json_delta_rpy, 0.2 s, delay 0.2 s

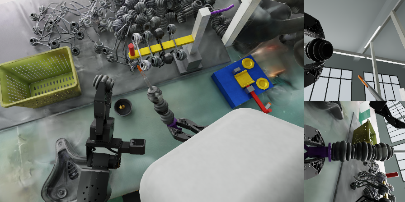R 254 -52 153, 66 67 -35, 61 -74 -27, 23. L 387 119 385, 75 -34 57, 55 -16 -82, 49. Camera 152 58 894, 27 -9 -96, -30 -95 0

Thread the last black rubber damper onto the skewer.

{"right": {"grip": 0.00}, "left": {"position": {"x": 9.6, "y": -12.6, "z": 6.3}, "rotation": {"roll": 3.7, "pitch": -1.2, "yaw": -1.5}, "grip": 0.09}}
